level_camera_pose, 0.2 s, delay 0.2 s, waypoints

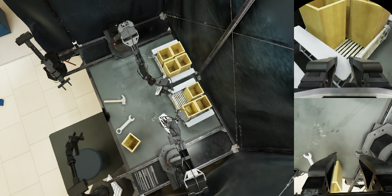R 124 1233 119, 1 100 2, 63 1 -78, 39. L 179 1329 380, 83 44 -35, -39 0 -92, 20. Camera 1426, 0 97 24, 100 0 0
R531808280501600502563501422039 L545832345583544465461500408020

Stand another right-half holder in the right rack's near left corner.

R516811270502600500567499425040 L544836346582547466461500408020
